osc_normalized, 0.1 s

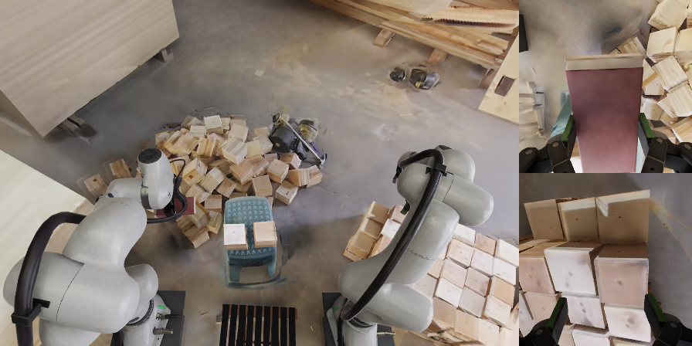R 446 -698 7, -24 14 -96, 79 -54 -27, 90. L 356 298 163, 0 0 -100, 99 11 0, 71. Camera -180 -15 1244, 54 -1 -84, 0 -100 2

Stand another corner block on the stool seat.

[0.003, -0.010, -0.026, 0.000, 0.000, 0.000, -1.00, 0.000, 0.000, 0.000, 0.000, 0.000, 0.000, 0.32]
